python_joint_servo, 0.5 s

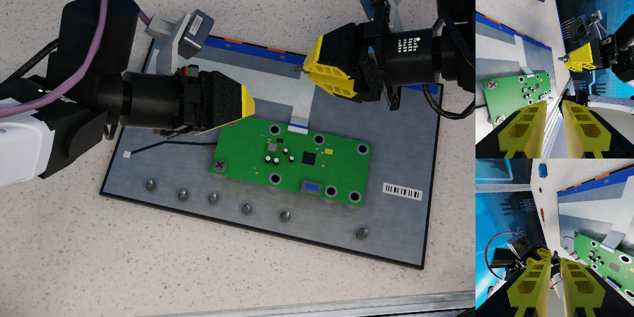R joints 12 85 48 -10 -51 56, 308 -96 154, 23 85 -47, -22 -42 -88, 13. L joints -28 92 47 8 48 -44, 266 -5 146, 6 -91 -41, -26 -41 87, 22. Camera -19 31 711, 37 -5 -93, -8 -100 2
right.servo_j([0.209, 1.486, 0.835, -0.170, -0.883, 0.975])
right.gripper.move(0.013)
left.servo_j([-0.497, 1.603, 0.817, 0.131, 0.836, -0.763])
left.gripper.move(0.022)

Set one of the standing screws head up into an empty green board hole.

right.servo_j([0.243, 1.409, 0.977, -0.747, -0.492, 0.834])
right.gripper.move(0.000)
left.servo_j([-0.793, 1.590, 0.930, -0.244, 0.372, -0.513])
